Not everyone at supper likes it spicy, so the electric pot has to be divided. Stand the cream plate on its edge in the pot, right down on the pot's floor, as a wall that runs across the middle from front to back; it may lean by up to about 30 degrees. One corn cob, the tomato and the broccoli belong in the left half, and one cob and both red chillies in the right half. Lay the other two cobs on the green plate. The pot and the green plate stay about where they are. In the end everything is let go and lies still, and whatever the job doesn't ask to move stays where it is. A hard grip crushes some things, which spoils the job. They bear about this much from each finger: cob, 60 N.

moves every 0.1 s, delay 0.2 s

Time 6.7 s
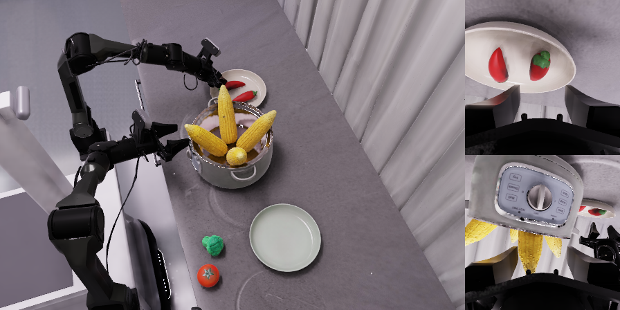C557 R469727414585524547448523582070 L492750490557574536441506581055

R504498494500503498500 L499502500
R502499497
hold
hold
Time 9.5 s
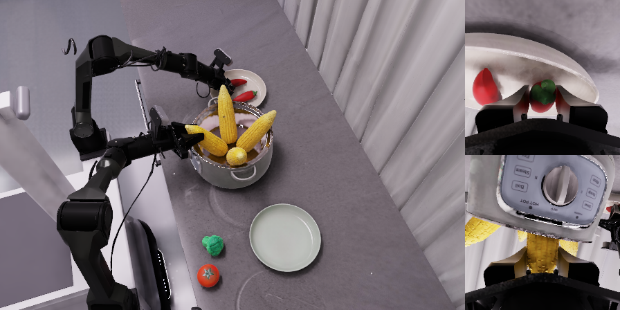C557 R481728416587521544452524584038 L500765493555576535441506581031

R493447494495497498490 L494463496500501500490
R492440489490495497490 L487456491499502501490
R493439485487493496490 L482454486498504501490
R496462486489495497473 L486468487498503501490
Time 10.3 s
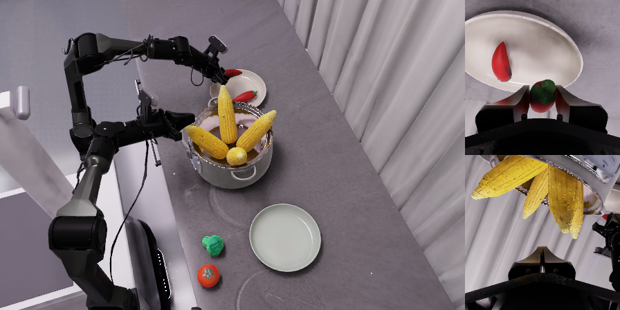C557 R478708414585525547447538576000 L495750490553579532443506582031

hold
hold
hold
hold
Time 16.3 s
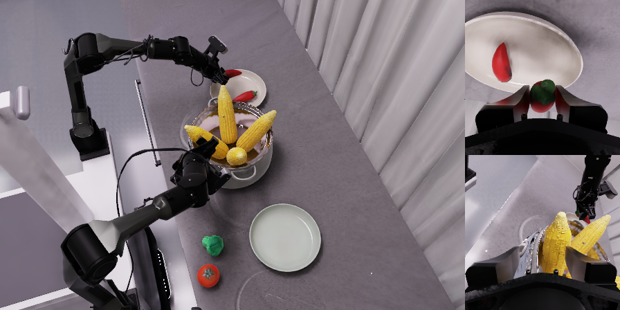C557 R476729404487552585571445544065 L495750490553579531443506582031

R501483515511504509500
R502484515511504508500
R501484513510504508500
R501484511509504507500
R500486508507503506500
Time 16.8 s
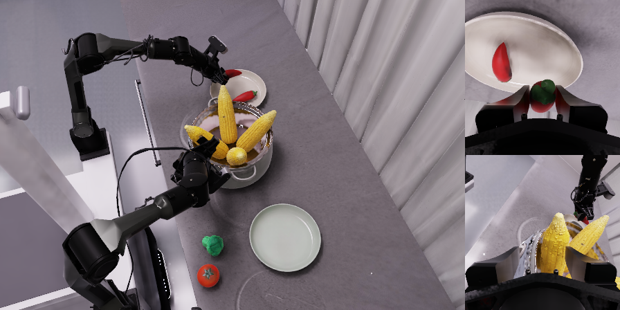C557 R476729406488549586572445541065 L495750490553579531443506582031

R499488506506502505500
R499491504504501504500
R499494503503501503500
R499496501
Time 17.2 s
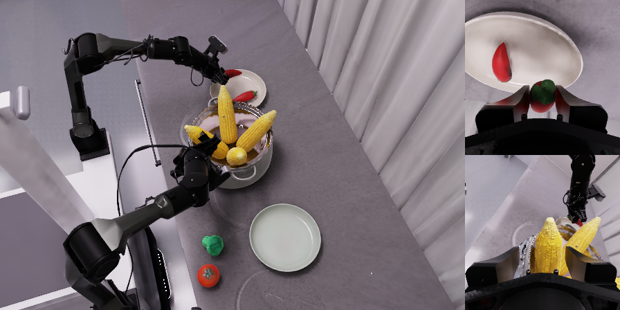C557 R477726407488545589575446537065 L495750490553579531443506582031

R499498500
hold
hold
hold
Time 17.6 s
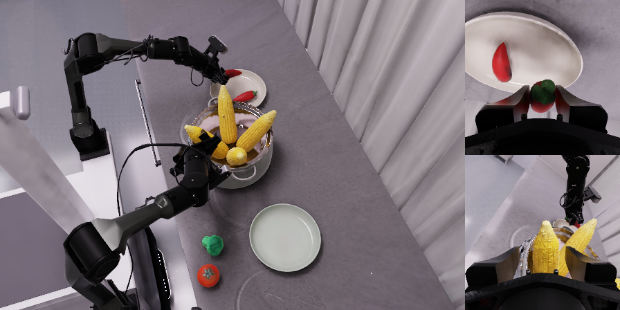C557 R477725408488543590577447536065 L495750490553579531443506582031

R497505509502498501500
R496510519504497501500
R496512523504497501500
R497511522
R497506517
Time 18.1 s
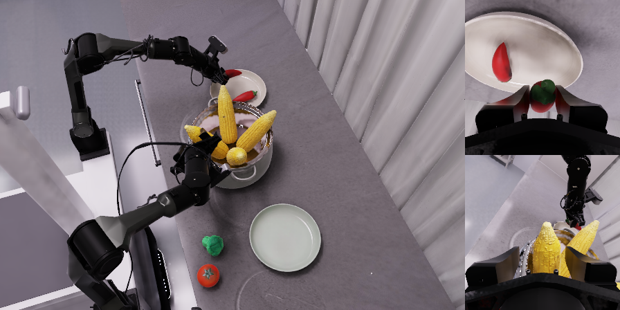C557 R476727411486541590577447536065 L495750490553579531443506582031

R499501513
R499499508
R499498505
R499497502501499498460
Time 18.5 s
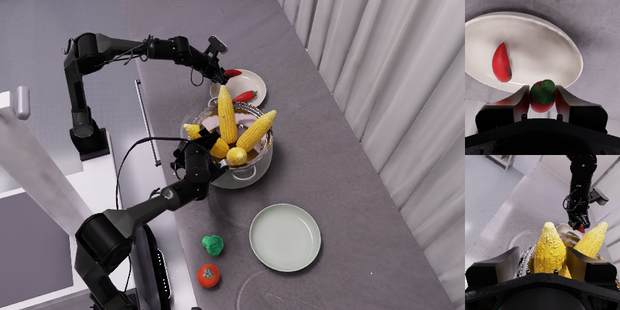C557 R475731417485540591577448535066 L495750490553579531443506582031

R499496501501499498460
R495498500500498499460
R494502499499498500460
R494501499499497500462
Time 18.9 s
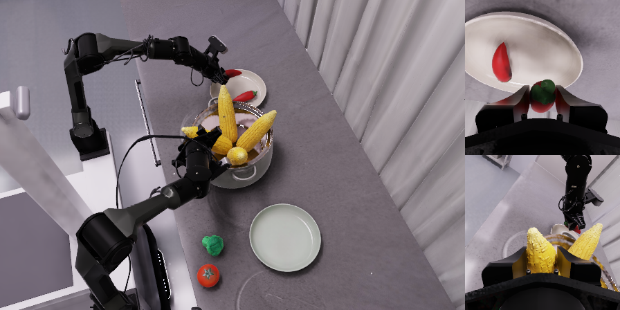C557 R476729418488538592577446533040 L495750490553579531443506582031

R495501499499498500462
R495501499499498500462
R493493499
R492485499
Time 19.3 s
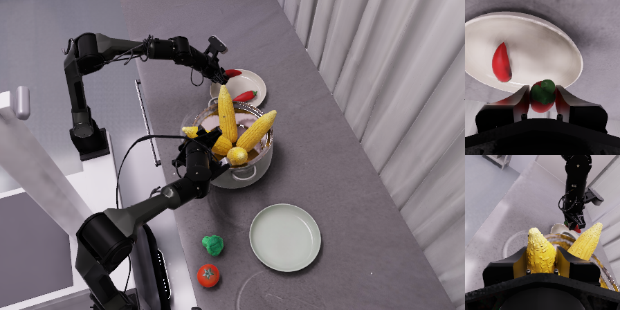C557 R476729418488538591578446533039 L495750490553579531443506582031

R490469497499498497490
R489454496500499495490
R485442488498499492490
R485435482497500489490
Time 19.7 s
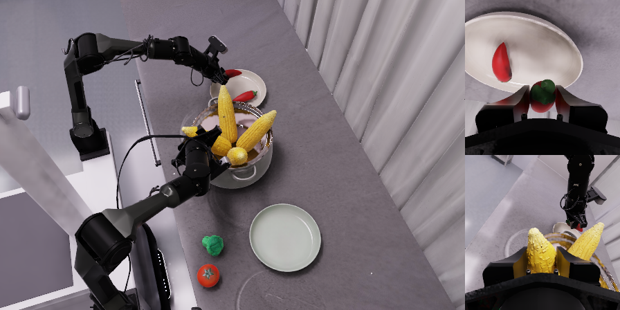C557 R475728417487543589577447536039 L495750490553579531443506582031

R493447487500502491490
R503462494504505493490
R511474502506506496490
R514477505507507496490
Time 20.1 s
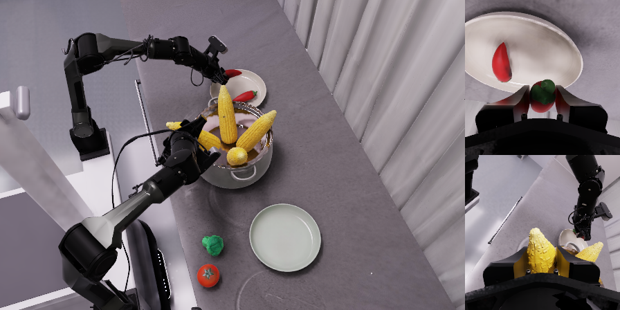C557 R467717411483551584570446547039 L495750490553579531443506582031

R514477505508507496490
R514476506508507496490
R513478505508506496490
R511482504506505497490
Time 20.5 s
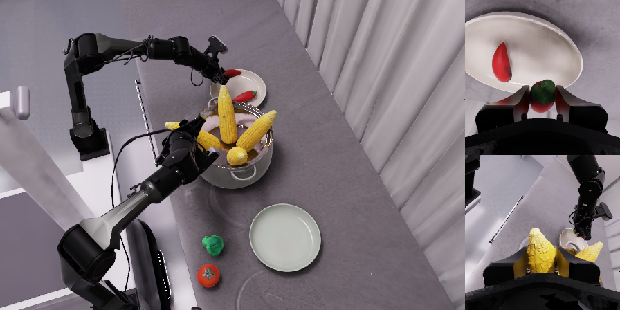C557 R468715411484551584570446546039 L495750490553579531443506582031

R507489502504503498490
R505495501
R503499500
R502500500
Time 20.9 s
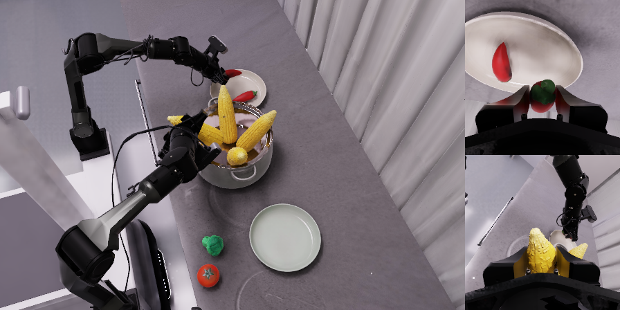C557 R469711413488547587570442541039 L495750490553579531443506582031

hold
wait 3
R505494499499500496490 L507488494499504499490
R509487499499499492490 L515476488498508499490
R509486499499499491490 L516475486498509499490
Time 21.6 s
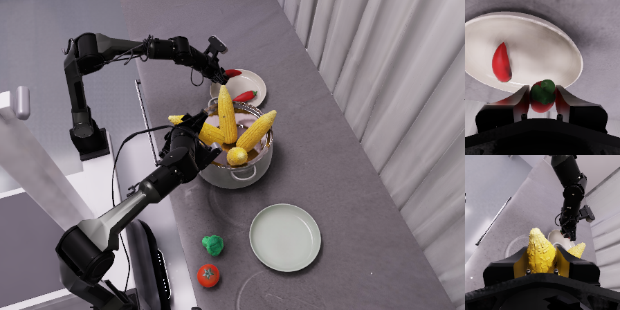C557 R470710413489547588570441540039 L495750490553579531443506582031

R512490496497499490490 L517476481496510500490
R515494494494499490490 L518479477495512501490
R520494493493500489490 L520477474495514501490
R516499495495500492490 L514486479496511501490
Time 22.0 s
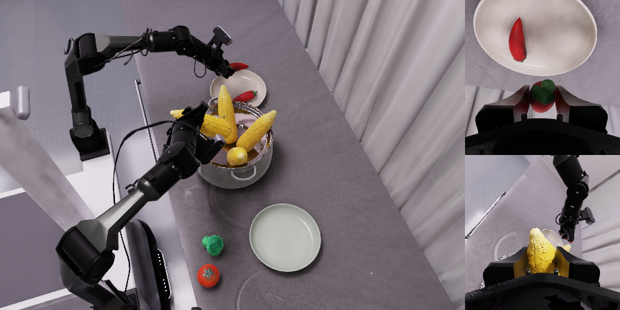C557 R474703412494547588561432541039 L502738487559577525452509587031

R518501493494502492490 L513486475496511500490
R521502491493502491490 L514484471497513500490
R526500488492503489490 L516479465497515499490
R522501491494503492490 L512486472497512499490
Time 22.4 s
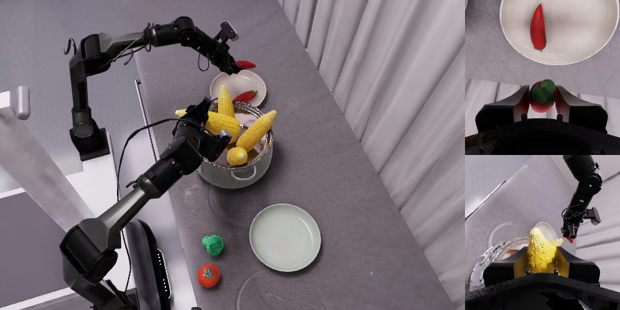C557 R479700409498552585553428545039 L507730481561577516463511592031

R523503489493504492490 L510488469497512499490
R525504487492504491490 L510487464498514499490
R529504485491505489490 L511485458498516499490
R532506481490507488490 L509483453499518498490
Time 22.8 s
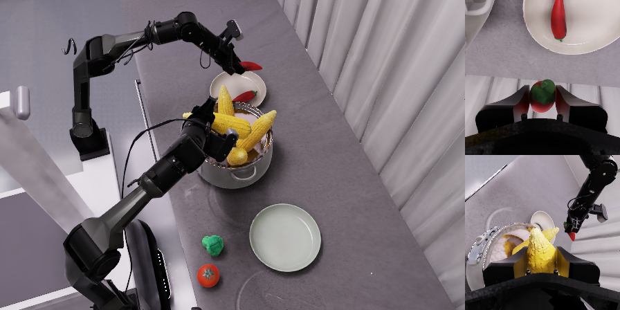C557 R484698405505557582547426549039 L510724473564576507476511596031

R534508479488507488490 L507484452499518498490
R532510479488507489490 L506486454499517498490
R533514476487508490490 L503489453499518499490
R534518473486509490490 L499491451499520500490
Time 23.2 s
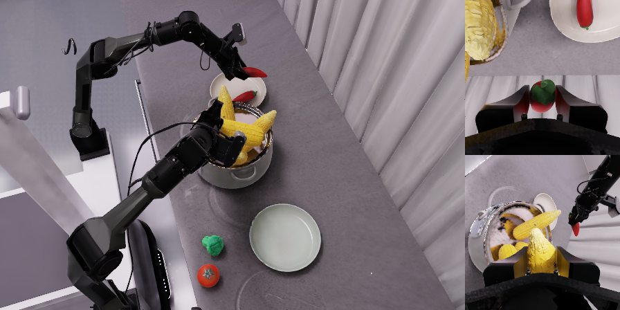C557 R492698399515564575541427554039 L513717461566575497494509599031

R531518475487508491490 L498494456499518500490
R531522474486508492490 L491500457499518501490
R531526471485509492490 L486504457499519502490
R528526473486508493490 L485505462499517503490
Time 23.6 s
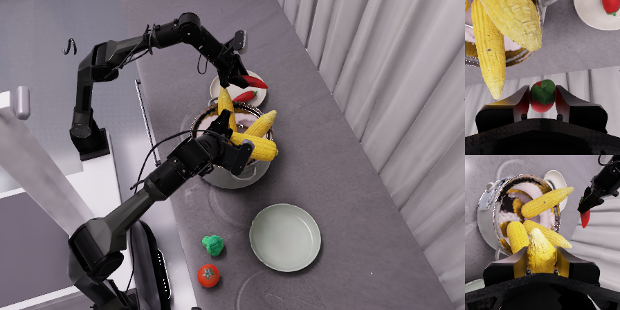C557 R498702392523570567539430560039 L512715450565575488511506599031

R527530471484508494490 L478506462499518503490
R527531469483508494490 L473509462499518504490
R525528471484508494490 L474510465498517504490
R525531469483508495490 L473513464498517504490
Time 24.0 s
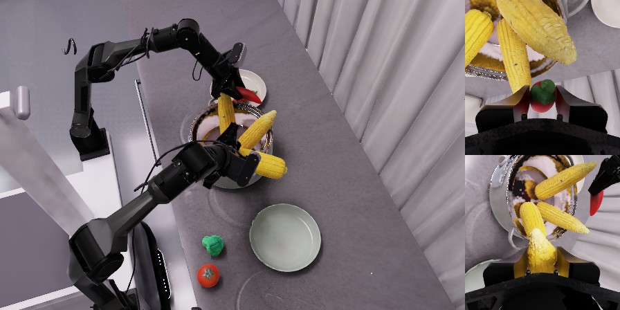C557 R504710384529579554541438567039 L506718440559578479529503596031

R526533468482508496490 L470517464497518505490
R525532470483508496490 L472517465497517505490
R525534468482508497490 L473519465497517506490
R525537467481508497490 L472522465497517507490
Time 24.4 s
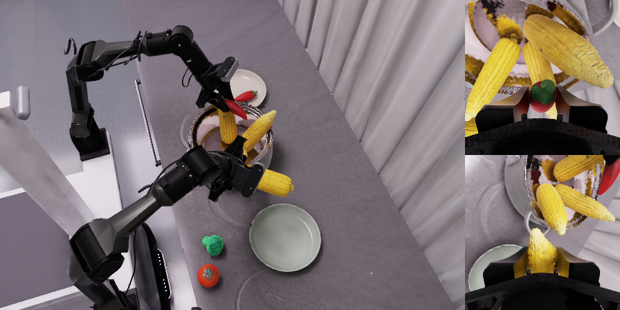C557 R509718376533585542544447573039 L498722432551581472546503589031

R524535468481508497490 L472524466496516507490
R524536467480508498490 L475529465495516509490
R524537465480508498490 L478533465495515510490
R522535466480507498490 L481532467495513510490
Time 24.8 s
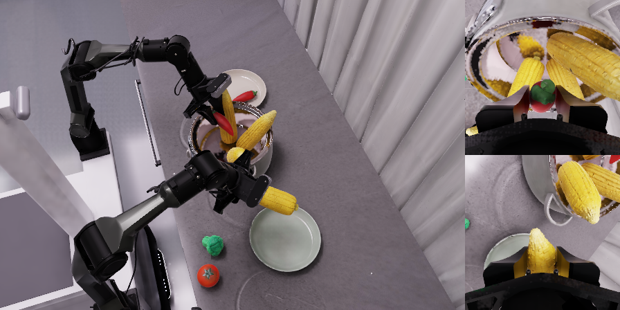C557 R512726370533590529548457577039 L492728426543584467558503582031

R521538465479507499490 L488533468495510510490
R521540465478507499490 L496534470495507510490
R519537466479506499490 L500532473494505510490
R517540469481505500490 L504531473494503508490
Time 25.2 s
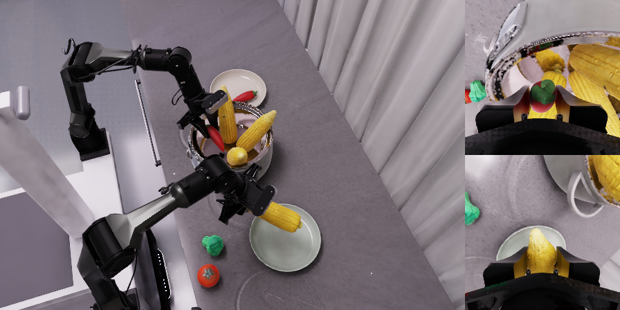C557 R516737363532594513554471579039 L488736418533587463568506573031

R515542473482504501490 L507528472494502506490
R513539477485503499490 L507523473494501504490
R510535480488502498490 L505518476494501504490
R509526481489501496490 L501511481494500504490
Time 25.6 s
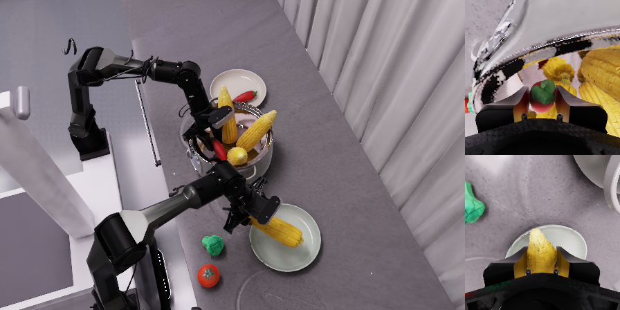C557 R518748360528596503557481580039 L490744414529588462569509572031

R508520482490500496490 L499506485494500504490
R508513482490500496490 L498503488494500504514
R507508482490500496490 L497503489494500504514
R507505482490500496490 L496503489494500504511
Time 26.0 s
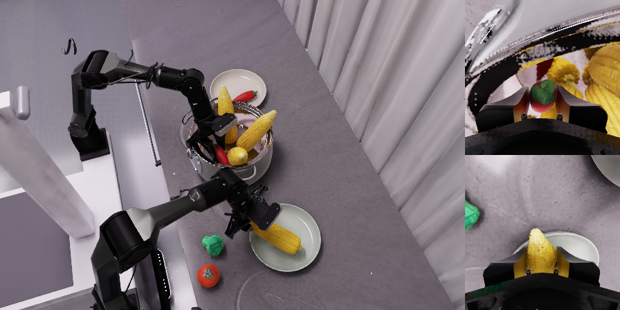C557 R518756359527596501558483579039 L492748411528588462569509571031

R507505482490500496490 L495504489494500504500
R506504482490499496490 L495503491495500504500
R506504482490499496490 L496503494497500503500
R506503484491499497514 L496504496498500503500
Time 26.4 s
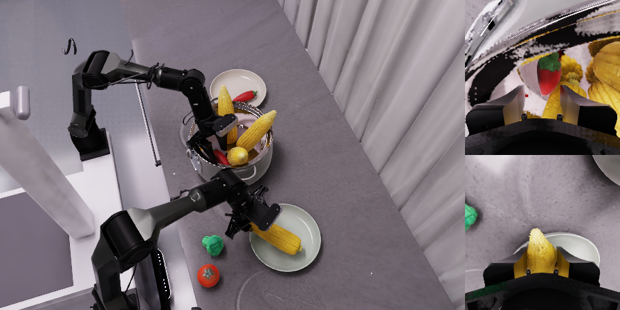C557 R519757359527596500559483579039 L492747410528587459569512571043

R506500488493499497514 L496504497499500503500
R505499491494499497511 L496504498
R502500494496499499500 L496503498
R500501497 L496503498
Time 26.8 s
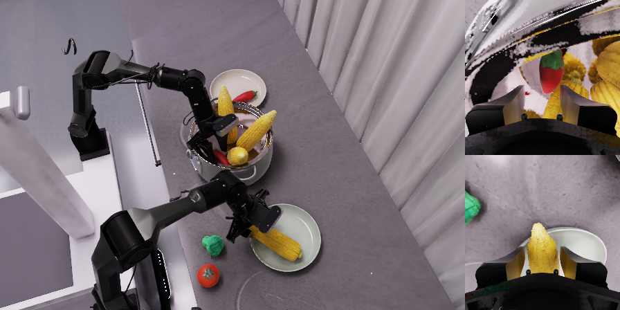C557 R520757356530595495558486580051 L492747409528586458568513572043

R498502499 L496503498
R498502499 L492497503
R498502499 L489491508
R496492499 L485485513
R495482500 L481479517
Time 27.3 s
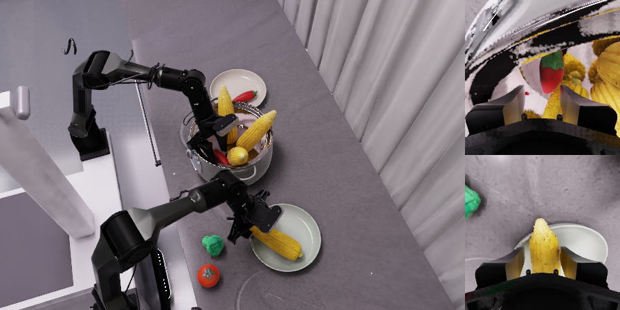C557 R521757355531595494557486581051 L492747409528586458568514572043

R494465503501499497500 L483471521501499498500
R493451506503497493500 L487467524501497495500
R497445515503494488505 L505460528502492490500
R503445522502491484505 L520455532503486487500
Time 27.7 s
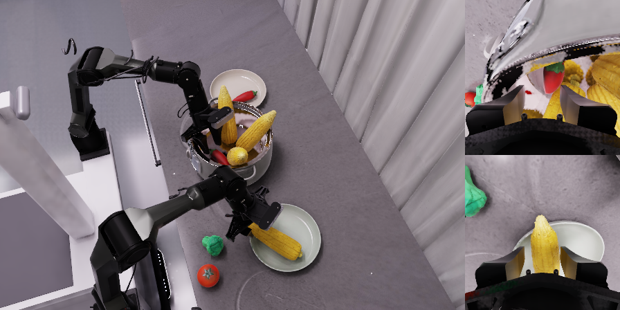C557 R520751355532595493557487581051 L487742413526587457567516572043

R508450528499490482508 L537454535504481486508
R510453532498489481506 L547452540504478485508
R510460530497490482508 L547461540503478486507
R510467528497491484505 L545472540503479488500
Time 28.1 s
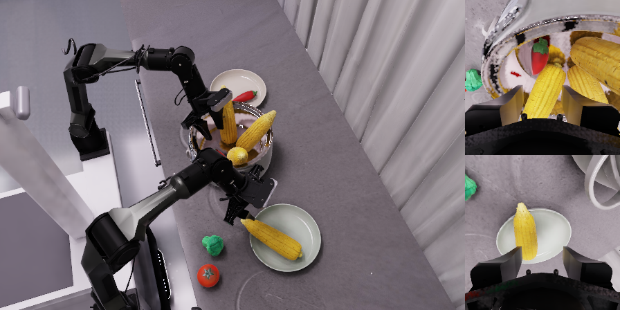C557 R520735363547588499546477586060 L492731419538585462559509580048

R510474524497493486500 L540479538503482490500
R510476526496493486500 L540480541503482489500
R509476528496492485500 L539479545503481489500
R509476526496493486500 L536479544503481489500
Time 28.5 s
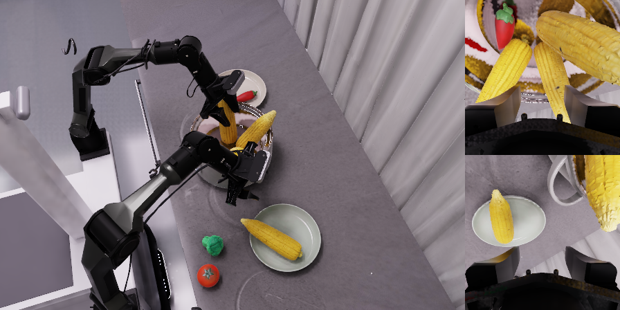C557 R522724373560580502532473591066 L504725428549583472543505590053

R508476527496492486500 L534480547503480489500
R508474529495491485500 L532482550503480489500
R507476526495492486500 L529482548503482490500
R506476528494491485500 L525485552503481491500
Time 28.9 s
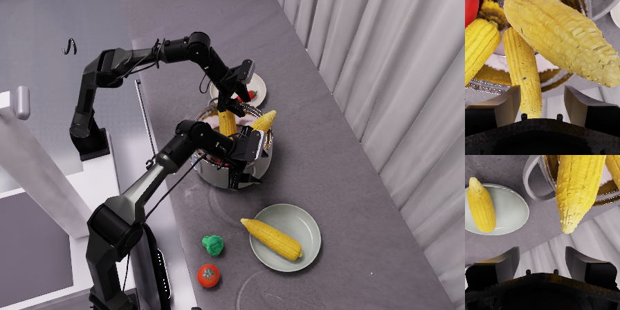C557 R523718383570571505519475595066 L514726438555582482524505597053

R504476530494491484500 L521488554503480492500
R504476527494492485500 L516488551504481493500
R502478529494491484500 L512491552504482494500
R501478530494491484500 L508494554504481495500
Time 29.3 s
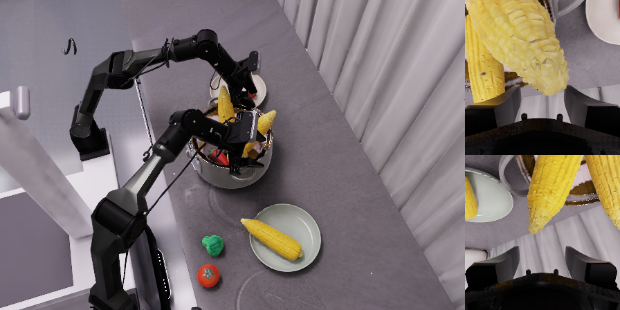C557 R523715391577564507509479597066 L519729448556582490509506599053

R501479529494491484500 L506494551504483495500
R498484531494492484500 L503498553505482496500
R495489533494492483500 L501502553505482498500
R494491532495492483500 L501503551505483498500
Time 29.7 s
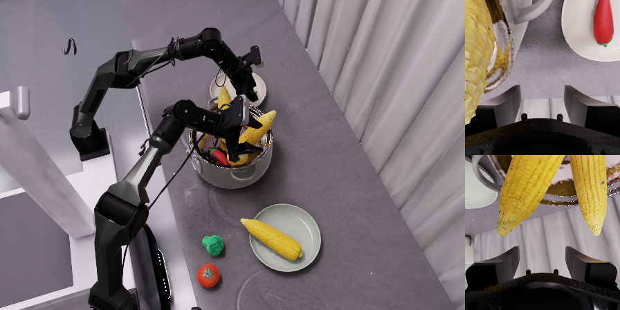C557 R522713401583555509498485599066 L519734459554584499492507599053

R493495531495493483500 L500506550506484499500
R493500528496494483500 L497507548506485500500
R494502525496494484500 L497506545506486499500
R496498518498495487500 L498500539507489498500
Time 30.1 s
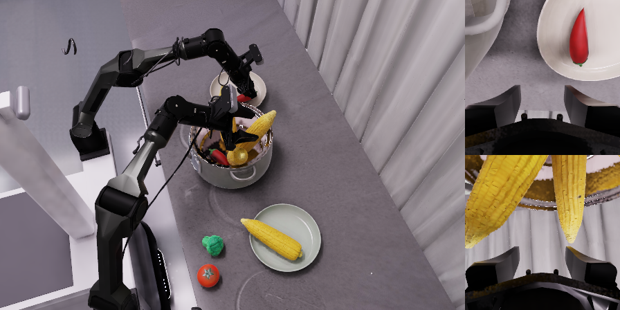C557 R518715412588545513488494599066 L518743469547588505475507597053

R501495513499496488500 L499497533507491497500
R505493509499498489500 L500495528508493497500
R507493507500498490500 L501495525508495497500
R506493505500498491500 L501494523508496496500
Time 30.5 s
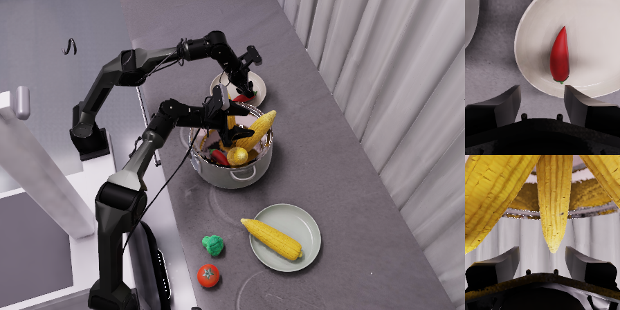C557 R516720419591537517482499598066 L515750475540591509465506593053

R506490503500499492500 L502491523508496496500
R505488502500499492500 L502489523508496495500
R505488501500500492500 L503487523509497495500
R505487501500500492500 L502488523509497495500
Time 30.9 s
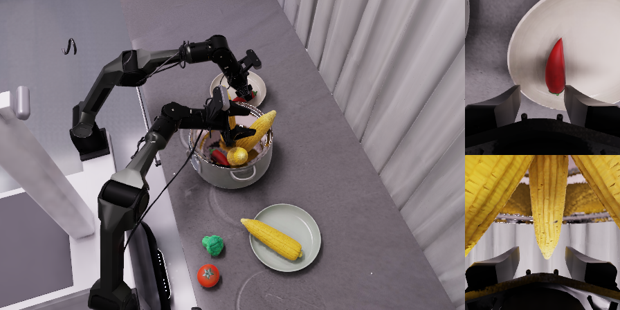C557 R518724422592533519480500598066 L514755476536593510462504592053

R505488501500500492500 L502488523508497495500
R504486499500500493500 L503485522508497495500
R503483497501500494500 L504482521508498494500
R502481495501500494500 L505480521508498494500
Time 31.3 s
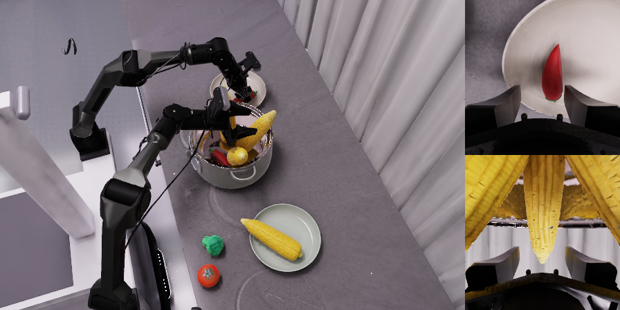C557 R518726424593531520478502598066 L513758476534593511460503592053

R503481495501501494500 L505480521508499494500
R503480494501501494500 L505479521509499493500
R503479494501501494500 L505478521509499493500
R502482494501501496500 L504480518507499494500
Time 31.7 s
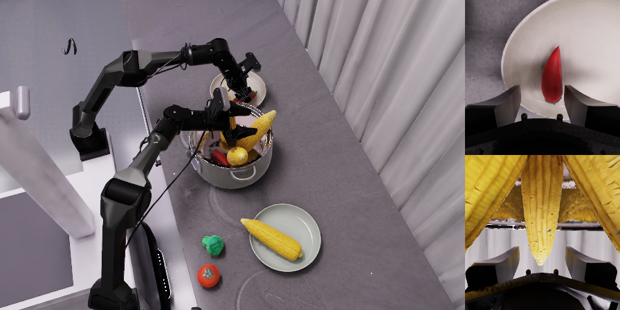C557 R518726425593530521477502597066 L513758477534593512460502592053

R501486494501501497500 L502483512505499495500
R501491495 L501487507503500497500
R501496496 L502492503
R501500497 L501497501
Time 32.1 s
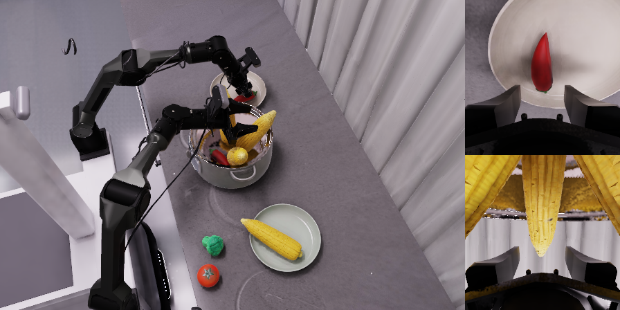C557 R519722424594527522477502597066 L514755481537591517459499591053

R501501498
hold
hold
hold
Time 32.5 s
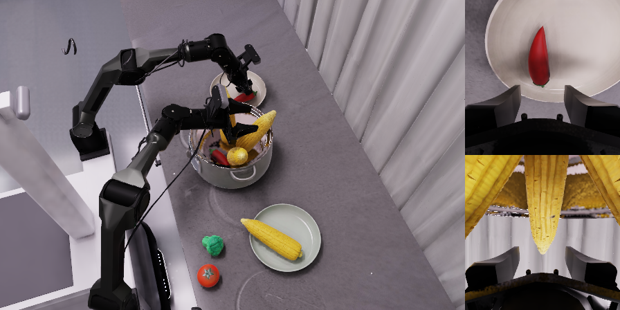C557 R519722423594526521477503597066 L514753482538591518459499591053

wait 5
R507511505500500502500 L501515497498499501500
R515523509500499504500 L503529495496499503500
R523524511500499504500 L507535497497499503500
R527523513499499503500 L510538499497499502500
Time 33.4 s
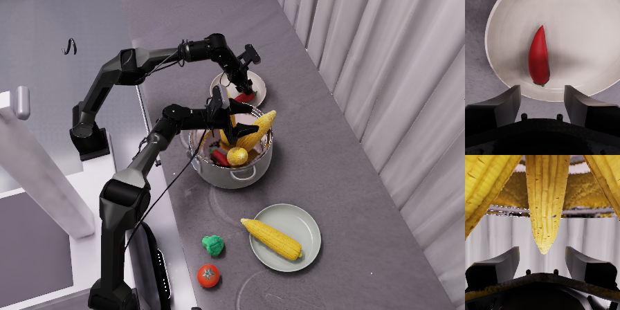C557 R520722423594526521478502598066 L514754482538590518459499591053

R522516512 L509533500
R516510510 L507526500
R507505509500497501500 L504516499
R502503508501497501500 L502511498
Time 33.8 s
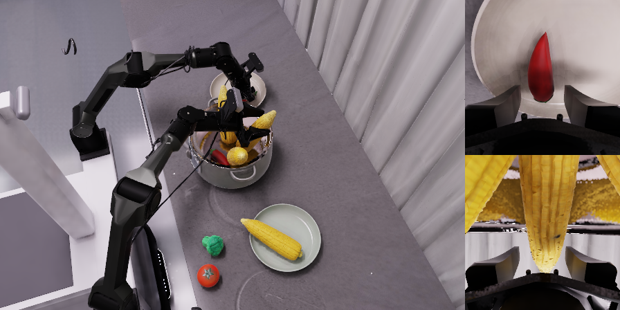C557 R528728425594529519480502598066 L517763482537591518460498592053

R499502507501497501460 L501508497498499501460
R499502507501497501460 L500507497498499500460
R499502507501497501460 L500506497498499500462
R499502506500498501463 L500506498498499500470
